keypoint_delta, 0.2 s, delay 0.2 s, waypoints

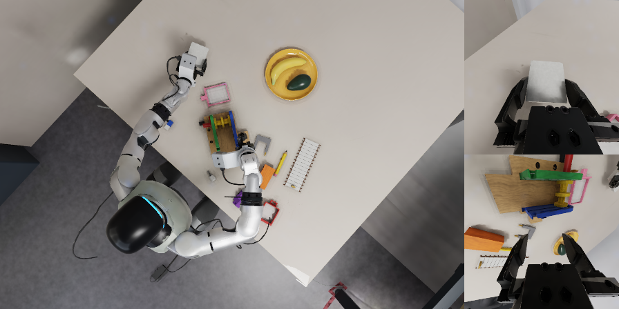R 38 1190 85, -8 90 42, -20 -43 88, 64. L -134 1269 411, 27 43 86, 93 11 -35, 67. Camera 1327, 0 100 4, 100 0 0

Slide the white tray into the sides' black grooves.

R500499500501502495498498503 L493467513472452527556440501
